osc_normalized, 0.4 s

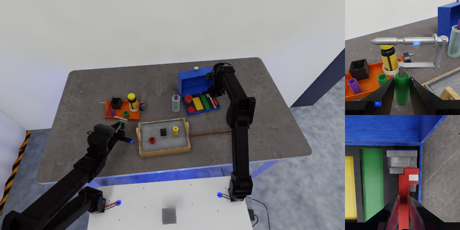R 531 -307 46, 19 2 -98, 17 -98 1, 13. L 309 190 170, 90 -31 -30, -36 -93 -10, 18. Camera -127 -16 881, 55 -4 -83, -8 -100 -1

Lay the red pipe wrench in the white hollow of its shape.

[0.002, 0.000, -0.059, 0.000, 0.000, 0.000, 1.00, 0.000, 0.000, 0.000, 0.000, 0.000, 0.000, 1.00]
